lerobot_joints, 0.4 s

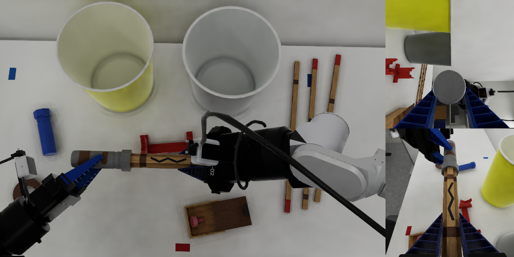R joints -63 -68 68 -117 71 -33 43, 316 5 221, 1 82 -58, 100 -1 0, 28. L joints -7 79 -61 -111 50 -49 6, 316 170 223, 71 -71 0, 0 0 100, 44. Camera 183 -17 1034, 24 0 -97, 1 -100 0
{"right_j1.pos": -63.0, "right_j2.pos": -67.7, "right_j3.pos": 67.8, "right_j4.pos": -116.8, "right_j5.pos": 70.8, "right_j6.pos": -32.8, "right_j7.pos": 43.4, "right_grip.pos": 27, "left_j1.pos": -7.4, "left_j2.pos": 79.5, "left_j3.pos": -61.4, "left_j4.pos": -111.1, "left_j5.pos": 49.7, "left_j6.pos": -49.1, "left_j7.pos": 5.9, "left_grip.pos": 43}

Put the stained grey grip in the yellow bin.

{"right_j1.pos": -63.0, "right_j2.pos": -67.7, "right_j3.pos": 67.8, "right_j4.pos": -116.8, "right_j5.pos": 70.8, "right_j6.pos": -32.8, "right_j7.pos": 43.4, "right_grip.pos": 12, "left_j1.pos": -7.4, "left_j2.pos": 79.9, "left_j3.pos": -61.5, "left_j4.pos": -110.4, "left_j5.pos": 49.2, "left_j6.pos": -50.0, "left_j7.pos": 4.9, "left_grip.pos": 20}
